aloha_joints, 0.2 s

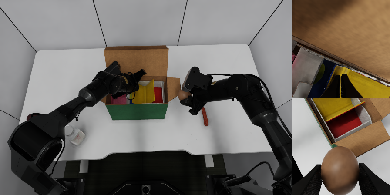R joints 14 80 -68 25 63 -55, 289 -146 268, 27 46 -85, 88 -47 2, 43. L joints -34 105 -78 -5 34 -61, 392 35 165, 41 -36 -84, 41 -75 52, 0. Camera 1 -1 880, 42 -1 -91, -1 -100 0
[-0.602, 1.839, -1.362, -0.087, 0.590, -1.070, 0.00, 0.243, 1.391, -1.191, 0.430, 1.093, -0.963, 0.43]

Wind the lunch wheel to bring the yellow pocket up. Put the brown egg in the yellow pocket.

[-0.602, 1.839, -1.362, -0.087, 0.590, -1.070, 0.00, 0.335, 1.437, -1.205, 0.461, 0.975, -0.907, 0.33]
